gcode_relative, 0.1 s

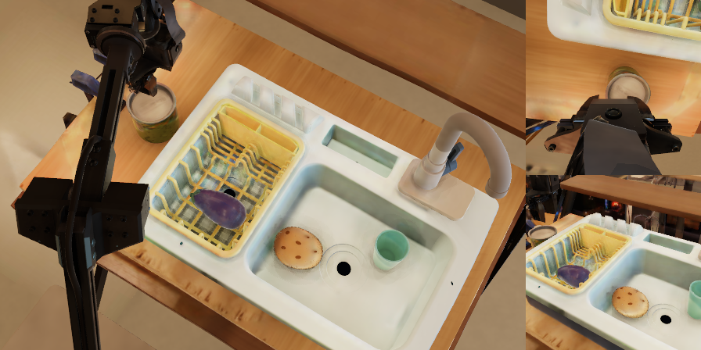R 392 183 77, -1 -1 -100, -99 -10 1, 33. Camera 52 -165 790, 36 20 -91, 48 -87 0

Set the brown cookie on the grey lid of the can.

G91 G1 X-4.0 Y-11.4 Z4.9 A0.1 B-0.4 C0.1 S51.0
